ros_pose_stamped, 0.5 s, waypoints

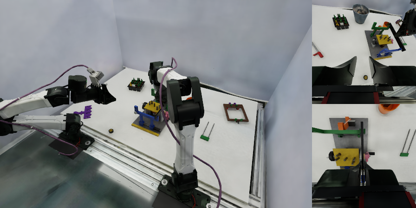R 332 -58 133, 51 0 -86, 0 -100 0, 6. L 207 203 173, 92 -25 -30, -20 -96 20, 44. Camera -290 -340 692, 68 37 -63, 47 -88 -1
right_pose: {position: {x: 0.3324, y: -0.0581, z: 0.1329}, orientation: {x: -0.965, y: 0.002, z: -0.262, w: 0.000}}
right_gripper: {position: 0.0060}
left_pose: {position: {x: 0.2074, y: 0.2027, z: 0.1733}, orientation: {x: 0.806, y: -0.021, z: 0.575, w: 0.141}}
left_gripper: {position: 0.0437}

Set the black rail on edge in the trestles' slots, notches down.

right_pose: {position: {x: 0.3326, y: -0.0584, z: 0.1243}, orientation: {x: -0.965, y: 0.004, z: -0.261, w: -0.002}}
right_gripper: {position: 0.0000}
left_pose: {position: {x: 0.2074, y: 0.2028, z: 0.1735}, orientation: {x: 0.805, y: -0.020, z: 0.576, w: 0.142}}
left_gripper: {position: 0.0443}
